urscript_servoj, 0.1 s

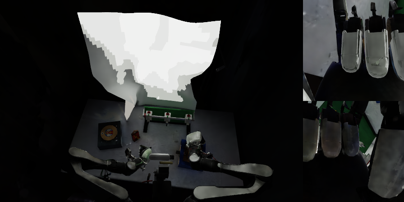R joints -23 -37 14 -82 -68 13, 305 -246 172, 2 13 -99, -100 9 -1, 21, tips 44 96 68, 47 49 74, 26 76 7, 41 75 -7, 54 72 -21. L joints 43 -54 21 98 37 33, 305 134 102, 9 41 -91, 43 -84 -34, 63, tips 44 -114 70, 43 -26 74, 25 -71 7, 30 -78 -17, 50 -69 -22. Camera -93 22 1288, 56 0 -83, -2 -100 -2
servoj([-0.4097, -0.6504, 0.2527, -1.4361, -1.1816, 0.2233]) # right
rq_move(199) # right
set_thumb([0.044, 0.096, 0.068]) # right
set_index([0.047, 0.049, 0.074]) # right
set_middle([0.026, 0.076, 0.007]) # right
set_ring([0.041, 0.075, -0.007]) # right
set_little([0.054, 0.072, -0.021]) # right
servoj([0.7520, -0.9456, 0.3682, 1.7070, 0.6427, 0.5828]) # left
rq_move(85) # left
set_thumb([0.044, -0.114, 0.070]) # left
set_index([0.043, -0.026, 0.074]) # left
set_middle([0.025, -0.071, 0.007]) # left
set_ring([0.030, -0.078, -0.017]) # left
set_little([0.050, -0.069, -0.022]) # left

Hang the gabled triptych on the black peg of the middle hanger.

rq_move(182) # right
set_thumb([0.044, 0.095, 0.068]) # right
servoj([0.7764, -0.9840, 0.4069, 1.8374, 0.7266, 0.5329]) # left
rq_move(69) # left
set_ring([0.030, -0.078, -0.018]) # left
